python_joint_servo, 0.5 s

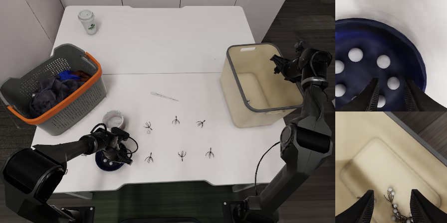R joints -21 119 -119 -2 65 21, 494 -500 256, 46 -18 -87, -64 -75 -18, 39. L joints -29 105 -44 -1 35 1, 231 176 29, -1 1 -100, -49 -87 0, 28. Camera -2 -2 866, 48 -5 -88, -3 -100 3
right.servo_j([-0.373, 2.075, -2.076, -0.032, 1.127, 0.369])
right.gripper.move(0.039)
left.servo_j([-0.503, 1.831, -0.768, -0.014, 0.619, 0.013])
left.gripper.move(0.028)

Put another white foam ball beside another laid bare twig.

right.gripper.move(0.040)
left.servo_j([-0.502, 1.854, -0.758, -0.020, 0.594, 0.019])
left.gripper.move(0.023)
